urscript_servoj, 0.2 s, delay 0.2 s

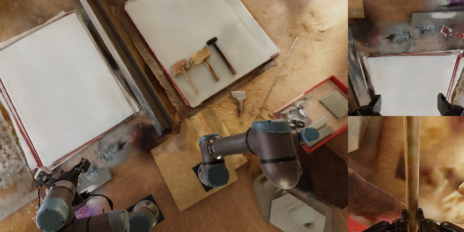R joints -23 -69 127 -158 -90 -34, -74 -742 93, -7 -18 -98, 98 19 -10, 18. L joints 71 -127 112 -102 -81 -15, 373 282 518, 48 1 -88, 0 100 1, 87. Camera 196 -87 1408, 16 -9 -98, -52 -86 0
servoj([-0.3990, -1.2119, 2.2102, -2.7515, -1.5668, -0.5856]) # right
rq_move(203) # right
servoj([1.2466, -2.2134, 1.9569, -1.7829, -1.4086, -0.2698]) # left
rq_move(1) # left

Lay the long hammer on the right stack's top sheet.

servoj([-0.3398, -1.2624, 2.0709, -2.5622, -1.5572, -0.6083]) # right
rq_move(255) # right
